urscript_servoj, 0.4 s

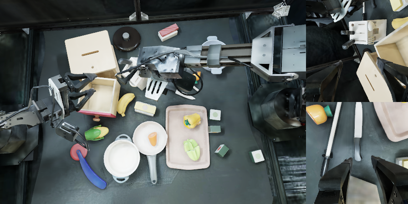R joints -17 29 -5 -3 83 -167, 121 -83 61, -3 -32 -95, -89 44 -12, 31. L joints -2 -25 63 103 29 -35, 102 142 181, 46 -78 -43, -29 33 -90, 60. Camera -97 -12 714, 24 -3 -97, -9 -100 1
servoj([-0.2889, 0.5039, -0.0802, -0.0477, 1.4532, -2.9220]) # right
rq_move(126) # right
servoj([-0.0282, -0.4409, 1.0993, 1.8027, 0.5077, -0.6178]) # left
rq_move(2) # left

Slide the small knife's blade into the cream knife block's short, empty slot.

servoj([-0.2884, 0.4985, -0.0734, -0.0493, 1.4581, -2.9250]) # right
